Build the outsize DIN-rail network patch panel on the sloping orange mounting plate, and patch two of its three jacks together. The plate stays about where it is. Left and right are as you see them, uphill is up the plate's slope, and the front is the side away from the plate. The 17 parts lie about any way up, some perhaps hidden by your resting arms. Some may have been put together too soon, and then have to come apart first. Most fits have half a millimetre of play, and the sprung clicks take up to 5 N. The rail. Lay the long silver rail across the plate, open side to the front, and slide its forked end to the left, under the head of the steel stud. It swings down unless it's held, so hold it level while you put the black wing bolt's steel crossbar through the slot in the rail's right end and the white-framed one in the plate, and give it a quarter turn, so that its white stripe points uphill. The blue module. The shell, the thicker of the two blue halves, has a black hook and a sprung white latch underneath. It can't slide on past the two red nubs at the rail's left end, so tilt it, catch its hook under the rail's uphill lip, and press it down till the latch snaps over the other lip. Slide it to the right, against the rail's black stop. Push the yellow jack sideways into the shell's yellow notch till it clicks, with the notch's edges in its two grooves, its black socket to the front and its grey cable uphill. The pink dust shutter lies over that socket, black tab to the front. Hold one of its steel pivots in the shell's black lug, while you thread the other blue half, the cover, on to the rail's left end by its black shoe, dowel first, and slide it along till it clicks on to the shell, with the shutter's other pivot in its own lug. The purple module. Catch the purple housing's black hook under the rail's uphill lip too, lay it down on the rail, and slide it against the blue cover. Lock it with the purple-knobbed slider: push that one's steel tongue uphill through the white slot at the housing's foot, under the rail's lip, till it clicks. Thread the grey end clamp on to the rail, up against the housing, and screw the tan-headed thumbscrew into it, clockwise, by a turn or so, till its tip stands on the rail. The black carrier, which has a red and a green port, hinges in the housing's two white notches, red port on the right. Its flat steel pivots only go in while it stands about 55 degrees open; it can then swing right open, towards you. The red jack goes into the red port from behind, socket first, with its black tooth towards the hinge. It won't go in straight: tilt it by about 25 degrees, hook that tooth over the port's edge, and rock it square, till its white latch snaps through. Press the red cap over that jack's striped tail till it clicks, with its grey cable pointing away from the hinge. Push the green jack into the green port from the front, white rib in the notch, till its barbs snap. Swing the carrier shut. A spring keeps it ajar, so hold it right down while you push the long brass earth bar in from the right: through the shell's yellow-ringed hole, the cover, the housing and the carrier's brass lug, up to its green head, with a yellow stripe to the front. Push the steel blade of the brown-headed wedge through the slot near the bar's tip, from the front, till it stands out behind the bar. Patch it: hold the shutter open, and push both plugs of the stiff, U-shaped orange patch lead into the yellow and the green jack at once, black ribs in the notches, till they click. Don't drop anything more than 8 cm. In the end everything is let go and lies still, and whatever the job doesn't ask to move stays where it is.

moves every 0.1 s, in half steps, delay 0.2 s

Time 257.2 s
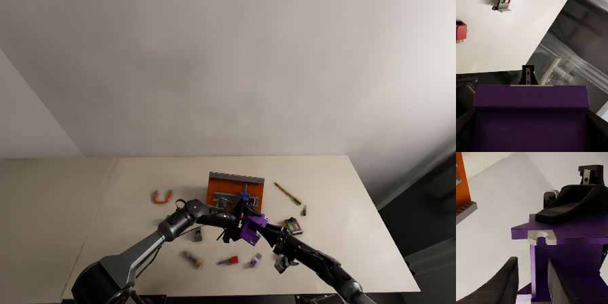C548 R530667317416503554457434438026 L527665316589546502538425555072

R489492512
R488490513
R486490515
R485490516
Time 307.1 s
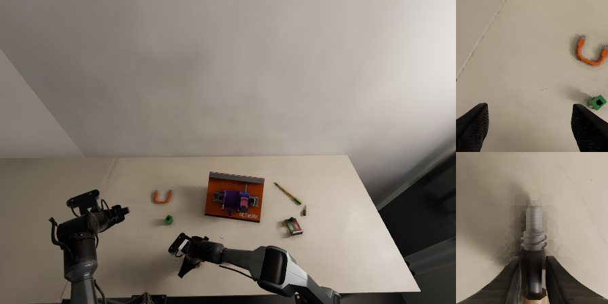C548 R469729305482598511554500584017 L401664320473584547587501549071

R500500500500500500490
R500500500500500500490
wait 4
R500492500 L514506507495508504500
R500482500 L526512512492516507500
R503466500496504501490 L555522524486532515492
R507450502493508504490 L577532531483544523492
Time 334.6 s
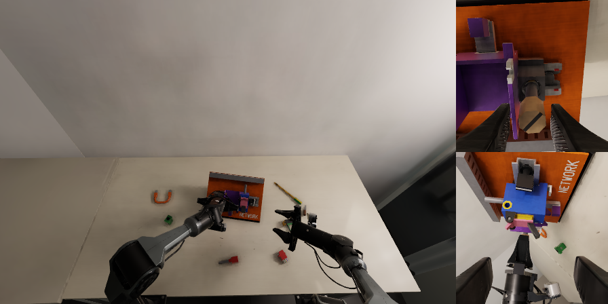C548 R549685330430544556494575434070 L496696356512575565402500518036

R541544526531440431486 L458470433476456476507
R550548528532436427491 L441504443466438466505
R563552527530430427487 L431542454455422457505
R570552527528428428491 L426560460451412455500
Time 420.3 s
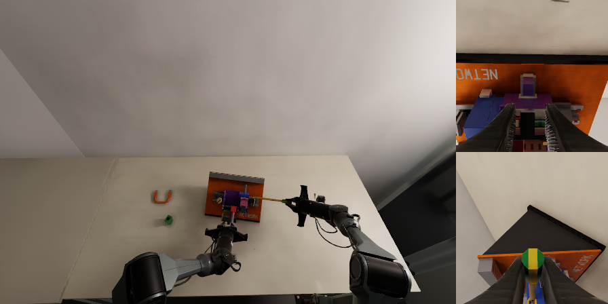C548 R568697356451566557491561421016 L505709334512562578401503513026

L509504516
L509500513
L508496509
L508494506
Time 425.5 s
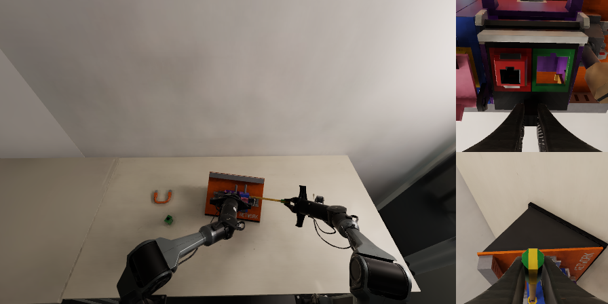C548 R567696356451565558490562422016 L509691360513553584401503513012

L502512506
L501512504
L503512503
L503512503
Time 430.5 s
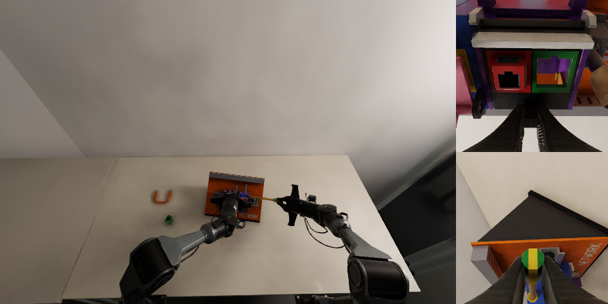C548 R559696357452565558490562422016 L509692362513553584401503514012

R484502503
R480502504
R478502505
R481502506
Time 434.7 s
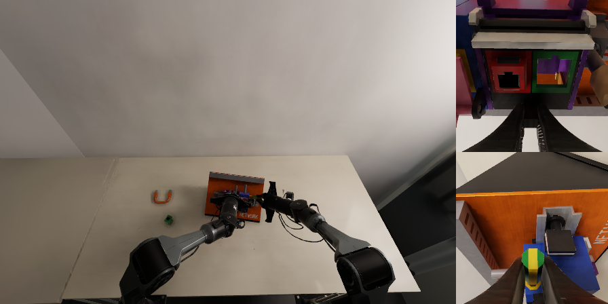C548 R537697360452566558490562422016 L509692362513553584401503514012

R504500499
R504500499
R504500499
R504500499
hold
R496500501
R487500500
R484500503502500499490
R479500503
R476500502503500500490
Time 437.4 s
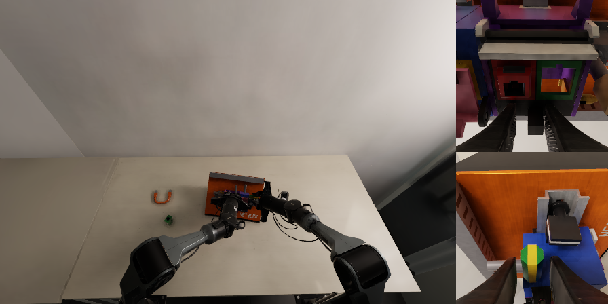C548 R531696361453565559491563423029 L510693361514554583401503515025

R503502500 L497492505
L497492505
L497492505
L498494504
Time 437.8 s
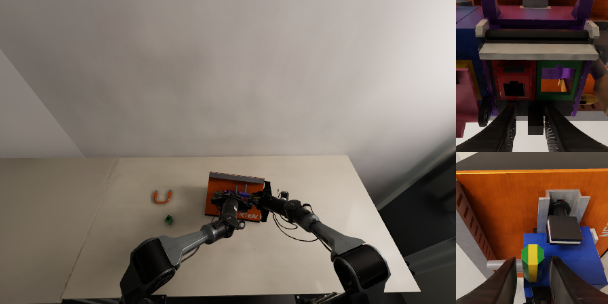C548 R531696361453565559491564423029 L510693361514554583401503515026

L498494504
L498494504
L500494503
L500494503
L500494503
L500494503
L500494503
L498496501
L498496501
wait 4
R509492495 L498490491
R516484488 L496484480500500500500
R526466481502496496500 L485462458497496497500
R534452478503490492500 L477442436496494493500
R544458496506470474500 L458412415490486479505
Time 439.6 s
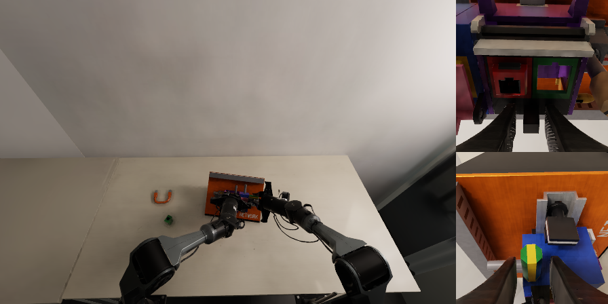C548 R533696360453565560491564423029 L508693361513554583401503513026

R554468517508452454500 L437394402485478471500
R585502535506440434505 L425396382474480464507
R615540541500438421505 L425406367468484459500
R641576535492438417500 L432428350462494459500
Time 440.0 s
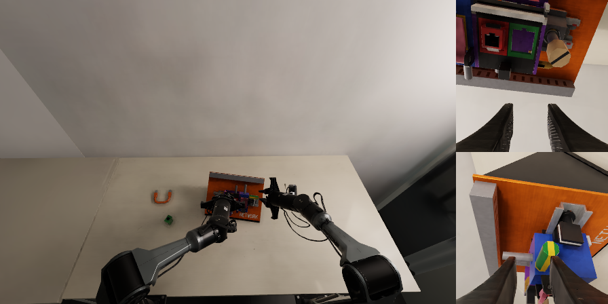C548 R539689360453568556507567426029 L501681353510556582401512504030

R654590529486438420500 L441442340458500457500
R663588515480440428500 L462462361463508466500
R668584506475444431500 L479476386471512472500
R672576495471448438500 L497490429483512483500
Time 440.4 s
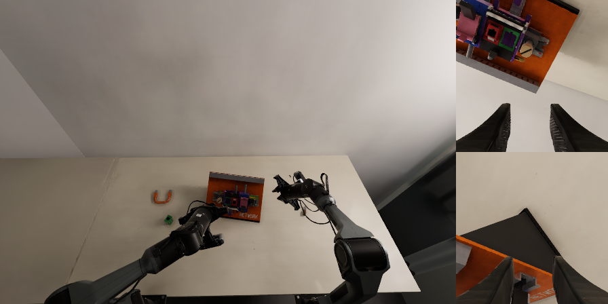C548 R561700366470587539562548438034 L485665330517569570407535487034

R674568488468450441500 L505496459492510491500
R649564483470458452500 L510498478499508496500
R623562484473468462500 L510496484500508497500
R577550489483480477500 L511496485500506497500
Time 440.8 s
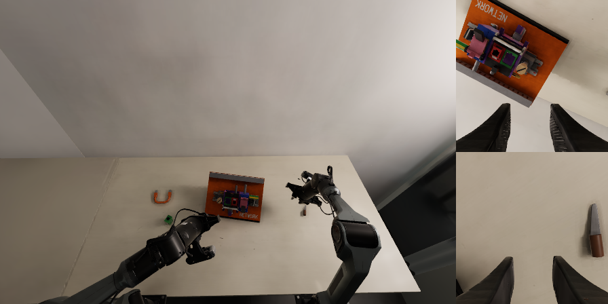C548 R587713366492598519588516455034 L483663320524574563410541486034

R543540495490490488500 L510494487502506496500
R521520500496496493500 L508496488500506497500
R514508504 L505498493
R511502504 L505500496
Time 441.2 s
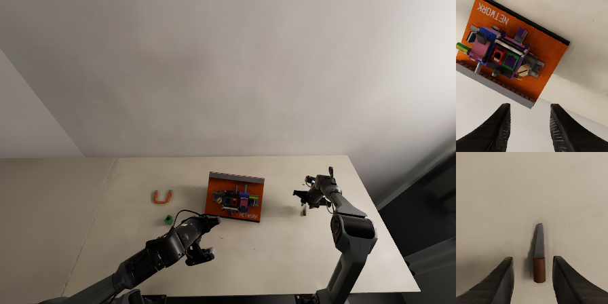C548 R599721364501600509594502465034 L483663319525574562410542487034

R510502505 L504500499
R508502503
R507502502
R505500503
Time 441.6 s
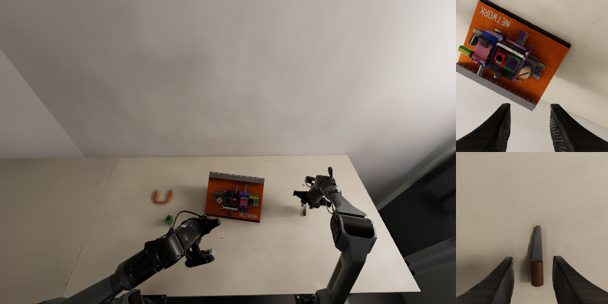C548 R599721364502600509594501465034 L483663318526574562410542488034

hold
hold
hold
hold
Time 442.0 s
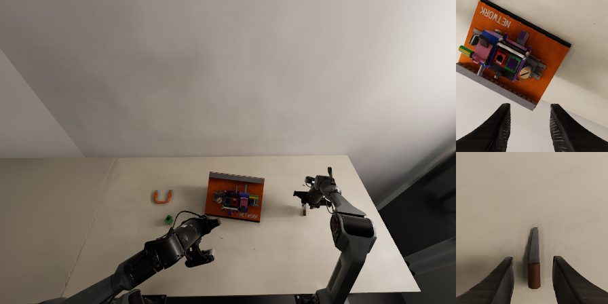C548 R600722364504600509594500466034 L484663318527574562410542488034

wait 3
R502510499500504500492
R500518500499508498492
R500526500499506498500
R502530499
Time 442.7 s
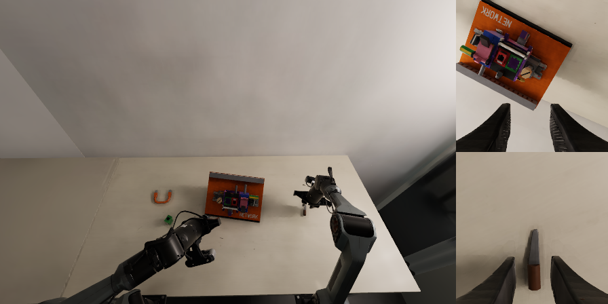C548 R600722365504599510593500464029 L484663318527574562410542489034

R499528498
R496520495
R498518494
R498520494
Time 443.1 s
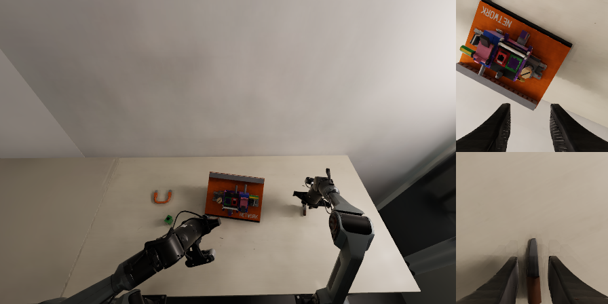C548 R601726365505599510593499462027 L484663318527574562410542489034

R498522494
R498524494
R498518494
R496512493
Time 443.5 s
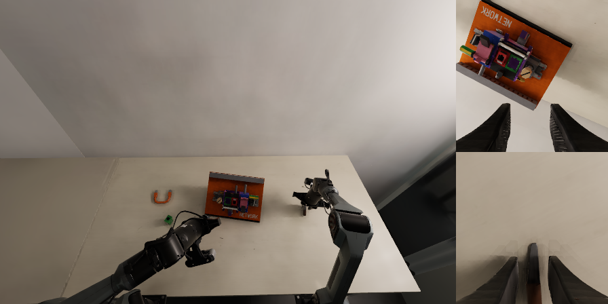C548 R601728366505599510593499462027 L484663318527574562410542489034

R498508491
R498506491
R498506491
R498506491
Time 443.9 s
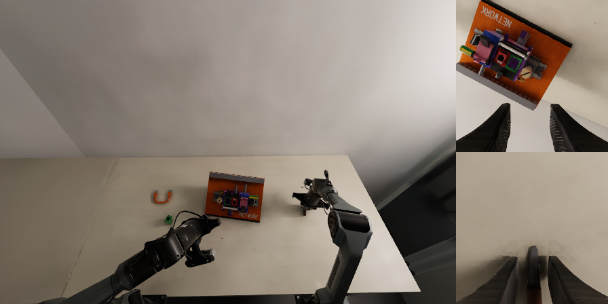C548 R601729366505599510593499462027 L484663318527574562410542489034

R498504494
hold
hold
hold
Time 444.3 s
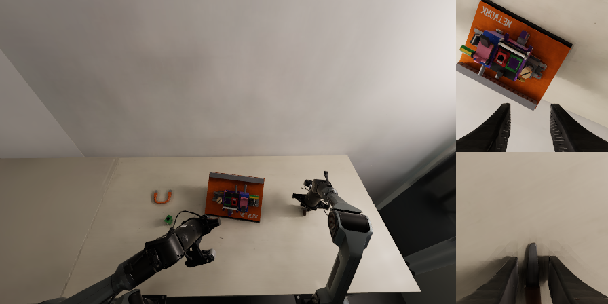C548 R601730365505599509593499462027 L484663318527574562410542489034

R498500501500500500474
R498500501500500500474
R498500501500500500488
R500500500500500500493
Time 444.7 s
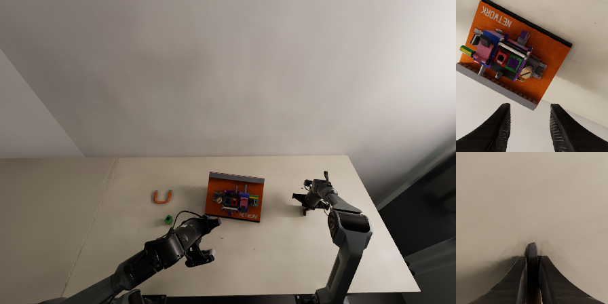C548 R601730365505599509593499462011 L484663318527574562410542489034

R500500500500500500493
R500500500500500500493
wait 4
R500492500 L503510510
R500484500 L507520518
R491464502503502503493 L513536531
R481444506 L517552541
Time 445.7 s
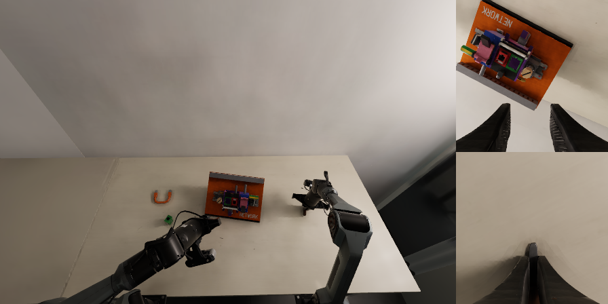C548 R601730365505599509593499462009 L484663318528573562410543489034

R443422517509506513493 L516546537
R407410527514510520493 L512534526
R370404530516512531493 L506518513
R350402528517512535493 L502510506
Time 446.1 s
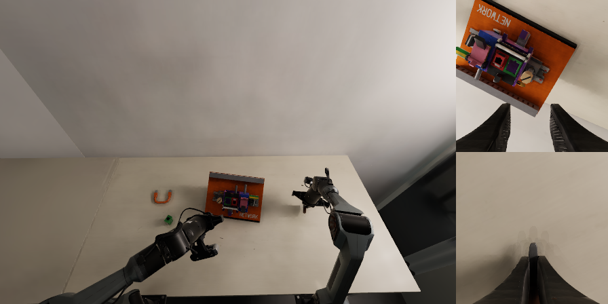C548 R598723366503599511592501461009 L486670324527573562410542490034

R343398516515512539493 L501508502
R342396509514510541493 L501508502
R344392497510508542493 L500506503
R345390491508506543493 L500506500
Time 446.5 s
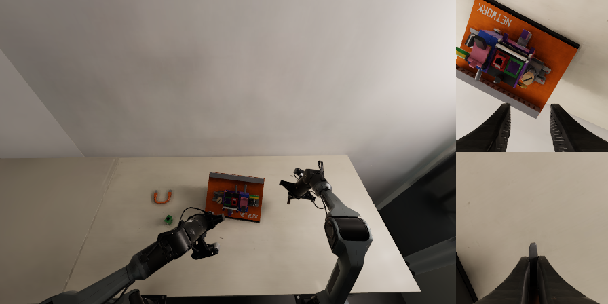C548 R575710370487597519588520457009 L487671325528573562410543490034

R347388478504504544493
R349388469504502544493
R347406454501498547493
R344422447496494548493
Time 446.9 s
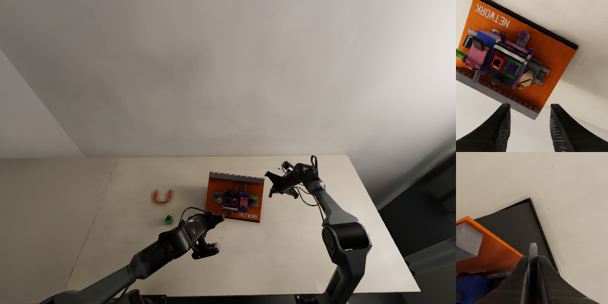C548 R551695369468592524580539454009 L487671325527574562410542489034

R340450437490494550493
R338470431487494553493
R340482421483500554493
R342482417482502555493
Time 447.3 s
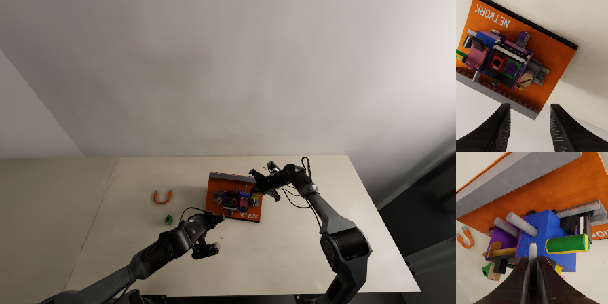C548 R526685360446582520569556454009 L487671325527574562410542489034

R351482412479508552493
R361482409475512551493
R395482424477514538493
R424484442481512530493
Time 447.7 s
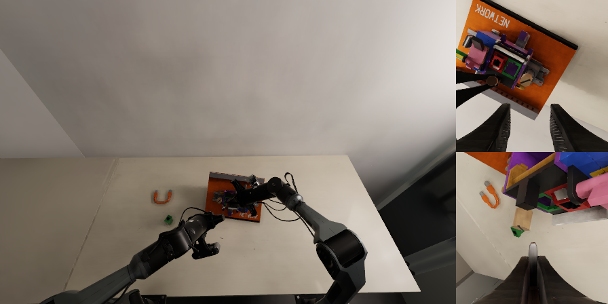C548 R504686348429569512554565447009 L487671325527574562410542489034

R458482470492508518493
R481480490498506513493
R493480501501502507493
R496480501502502506493
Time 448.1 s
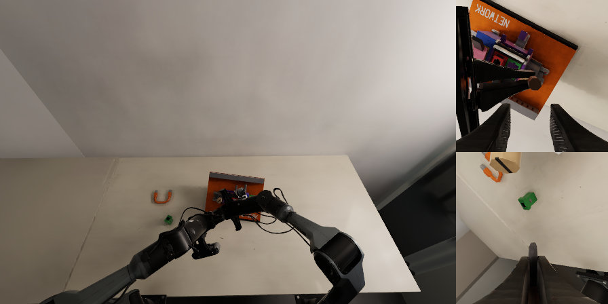C548 R489687336419558508540565435009 L487671325527574562410542489034

R497480500504500505493
R497480500504500505493
R497484500
R497490500
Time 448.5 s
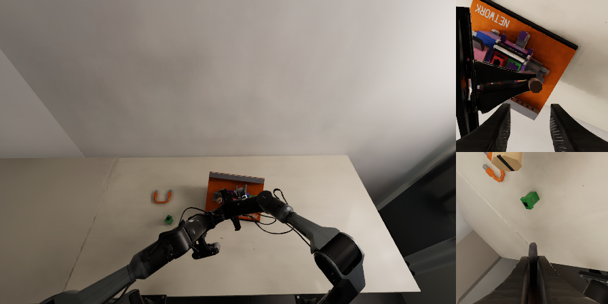C548 R489686336419558509539565435009 L487671325527574562410542489034

R498494501
R498496501
hold
hold
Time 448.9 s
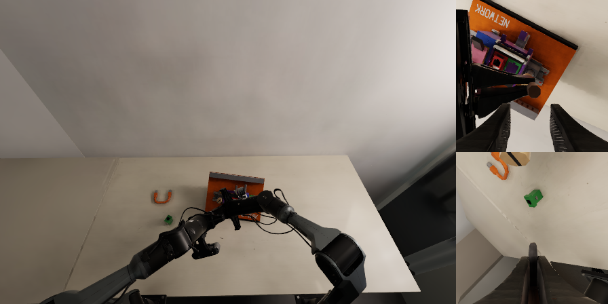C548 R488685336418557510538566435009 L487671325527574562410542489034

L498510504503506495492
L498520507506512489492
L503524513506512492500
L507516518508508493500
L506504513505504496500
L507508515
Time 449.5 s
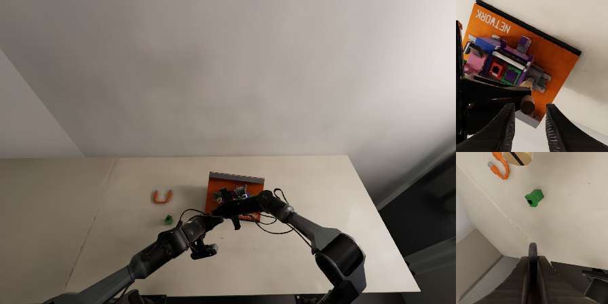C548 R488684336418556510538567436009 L487676326532572561411545493027

L505512515
L505514515
L503510510
L503508510
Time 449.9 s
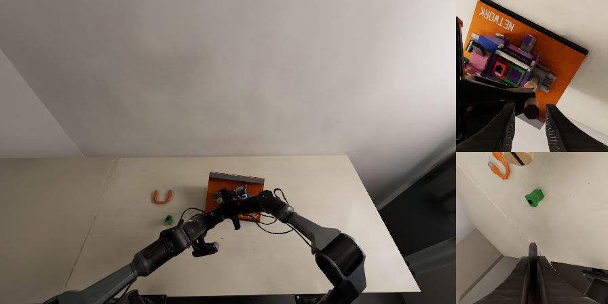C548 R488684336418556510538567436009 L488677328534571562412547495027

L505510512
L503512513
L503512513
L501506510
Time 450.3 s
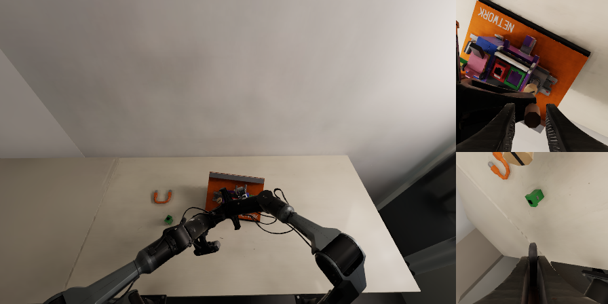C548 R488684336418556510538567436009 L489679329534571562412547495027

L500502506
L498500504
hold
hold
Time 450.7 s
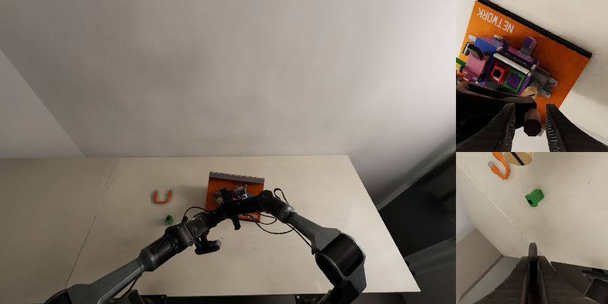C548 R488684336418556510538567436009 L489681331534571561412547494027

L497498503
hold
hold
hold
L498498501503500503500
L498496501
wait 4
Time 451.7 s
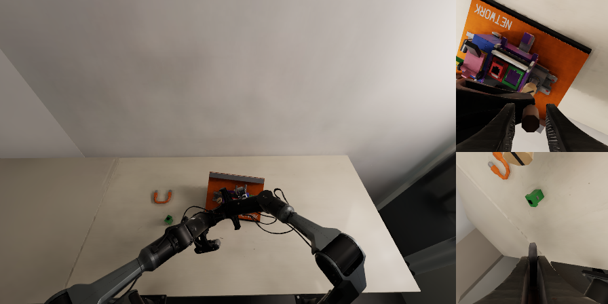C548 R488684336418556510538567436009 L489680331533571562411546495027

L500498500501498502473
L500498500501500502473
L502498499501500502487
L500500500500500503489
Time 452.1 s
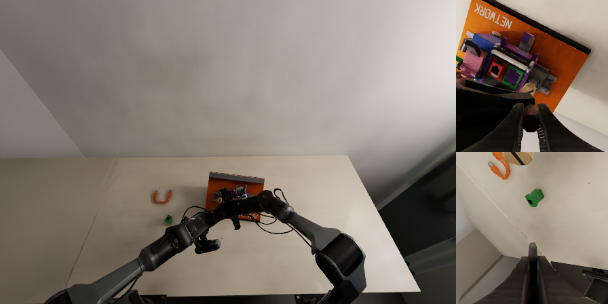C548 R488684336418556510538567436009 L489680331533571563411546494013

L500500500498500501489
L500500500500500500489
hold
hold
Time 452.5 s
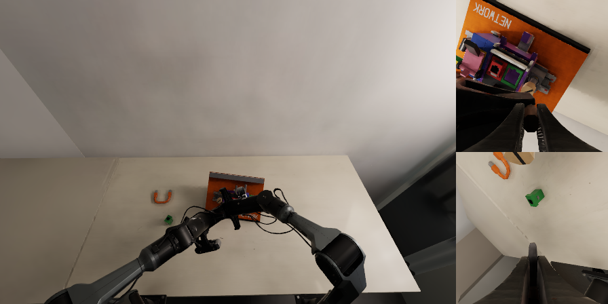C548 R488684336418556510538567436009 L489680331532571563411546494012

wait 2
R503500500500502500514
R503500500500502500514
R518490500500502500511
R534482497
R547474496
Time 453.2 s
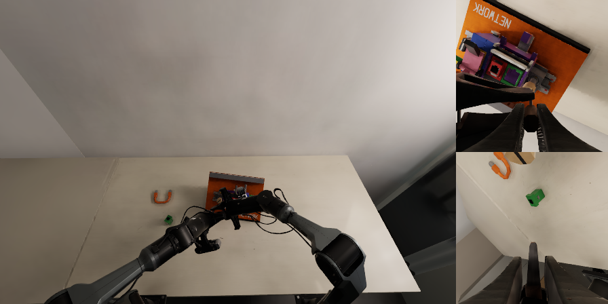C548 R488684337418556510537567436021 L489680331532571563411546494012

R550474491
R534484487
R517496486
R507504486497496497500
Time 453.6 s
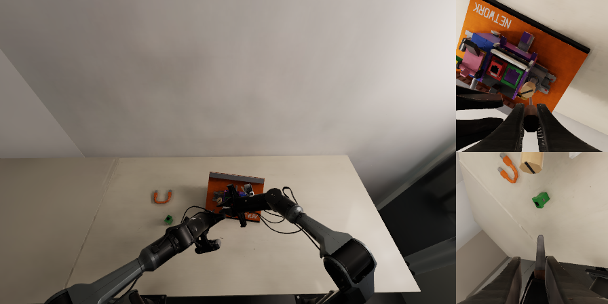C548 R495679338418555514535568436022 L489680331532571563411546494012

R504508489
R504506489
R502506490
R502504493
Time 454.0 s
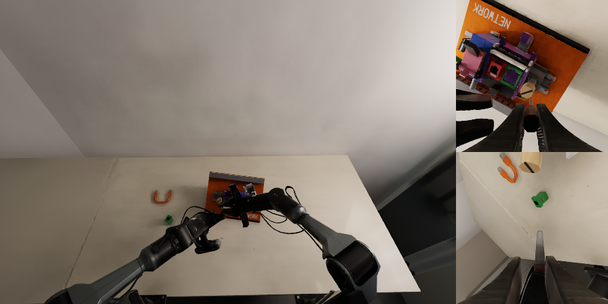C548 R496678337418555513535568435022 L489680331532571563411546494012

R502502496
hold
hold
hold
